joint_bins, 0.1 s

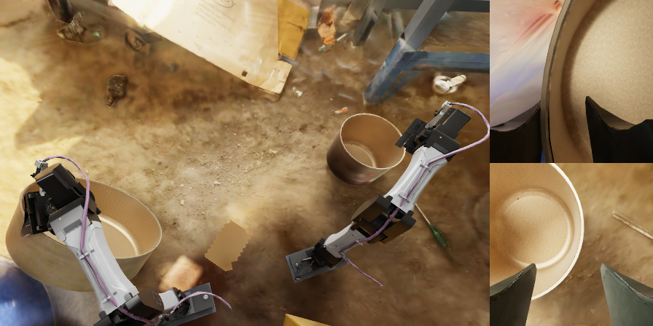R joints -59 103 109 -57 -2 -2, 230 -639 329, 36 -52 -77, -83 -56 -1, 66. L joints 18 90 100 -50 -54 36, 293 512 432, 18 91 -39, 26 -42 -87, 39. Camera 15 24 1114, 39 -12 -91, -30 -95 0

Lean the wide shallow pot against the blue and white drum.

128 128 128 128 128 128 195 121 124 133 122 130 130 163
